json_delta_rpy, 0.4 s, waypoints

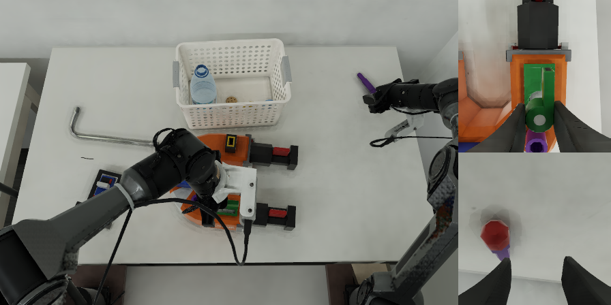R 498 -382 51, 51 35 -79, -52 85 4, 39. L 200 14 141, -3 -21 -98, -99 10 1, 21. Camera 2 5 856, 39 -1 -92, -1 -100 1

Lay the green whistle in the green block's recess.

{"right": {"position": {"x": 11.5, "y": -30.3, "z": 3.1}, "rotation": {"roll": -2.2, "pitch": -0.8, "yaw": -3.6}}, "left": {"position": {"x": -1.0, "y": 5.8, "z": -22.5}, "rotation": {"roll": 2.7, "pitch": 0.1, "yaw": -0.7}, "grip": 0.08}}
